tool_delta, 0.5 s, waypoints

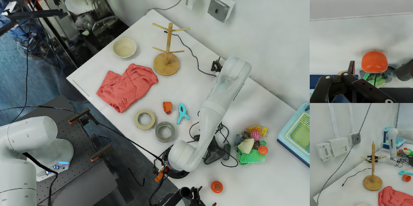R 248 1049 -43, 60 61 51, -64 0 77, 87. Camera 1093, 0 93 37, 100 0 0

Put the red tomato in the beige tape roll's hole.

R477495556500500500501
